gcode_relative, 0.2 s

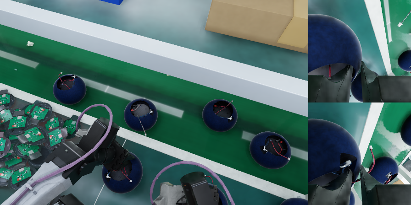R 219 -129 118, 50 13 -86, 82 23 52, 12. L 219 132 125, 46 -17 -87, 81 -33 49, 13. Camera 60 -17 809, 48 19 -85, 37 -93 0

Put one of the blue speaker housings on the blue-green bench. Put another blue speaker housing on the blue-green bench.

T1 G91 G1 X-0.4 Y-0.4 Z-2.7 A-0.1 B0.0 C0.1 S0.0
T2 G91 G1 X-2.8 Y-2.3 Z-4.9 A0.1 B-0.1 C0.0 S0.0
